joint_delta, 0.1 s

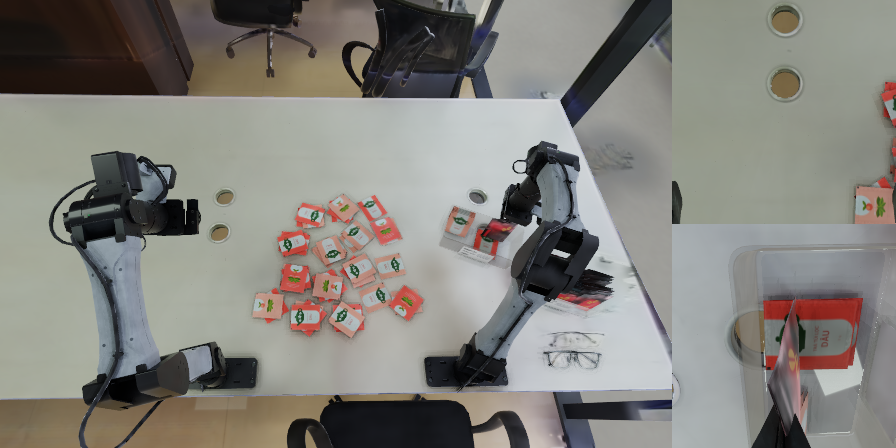R joints -21 120 109 -80 0 92, 373 -448 111, -3 1 -100, -93 37 3, 1. L joints 13 76 98 -84 5 10, 273 356 304, 48 1 -88, 2 -100 0, 98. Camera -88 38 969, 46 -3 -89, -1 -100 2

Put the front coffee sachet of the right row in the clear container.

R496501490501496492514
